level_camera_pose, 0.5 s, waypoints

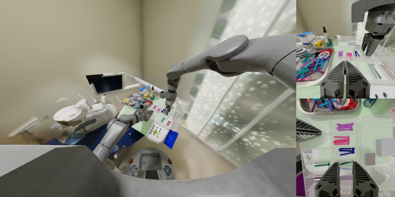R 183 566 551, 2 100 3, 61 -4 79, 55. L 37 552 545, 52 47 71, 81 -1 -59, 2. Base. Camera 586, 0 59 81, 100 0 0
R546641388502600503561496579055 L509638386552547571581499441002 B500500500

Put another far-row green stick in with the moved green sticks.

R545640387503600503561496579050 L509638386552547571581500441000 B499500500
